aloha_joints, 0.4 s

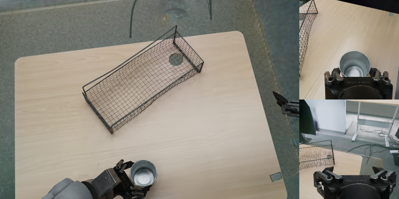R joints -108 40 54 125 48 -34 -5, 430 -350 280, 80 20 -57, 26 -97 2, 102. L joints 66 -39 22 -111 -23 31 12, 297 44 58, 27 -58 -77, -90 -43 0, 73. Camera 109 51 1117, 37 -5 -93, -14 -99 0
[1.157, -0.675, 0.376, -1.931, -0.395, 0.537, 0.214, 0.72, -1.881, 0.700, 0.948, 2.175, 0.832, -0.585, -0.083, 1.00]

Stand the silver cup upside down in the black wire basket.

[1.168, -0.649, 0.333, -1.941, -0.489, 0.512, 0.249, 0.60, -1.882, 0.718, 0.946, 2.169, 0.877, -0.582, -0.115, 1.00]
